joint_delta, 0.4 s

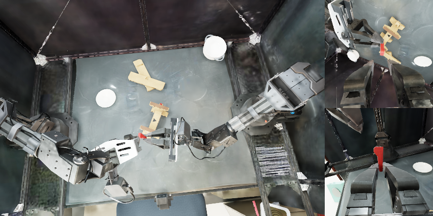R joints 26 8 36 46 -55 -22, -100 30 240, 17 98 3, 97 -17 -16, 7. L joints -33 3 -10 31 88 53, -117 68 315, 34 -43 -84, -4 88 -46, 25. Camera -222 -22 923, 31 -2 -95, -10 -99 -2

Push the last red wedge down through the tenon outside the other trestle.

R498500497497499501493 L511495518490493578501
